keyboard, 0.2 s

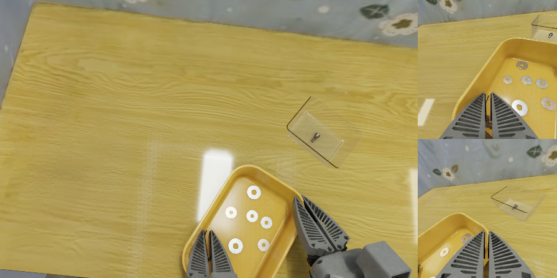R 212 596 47, -27 54 80, 96 23 17, 7. L 33 633 -17, -3 71 71, 99 11 -7, 10. Camera 655, 6 96 28, 100 -6 0

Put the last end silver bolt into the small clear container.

R> x5 L> d2 l2 x1
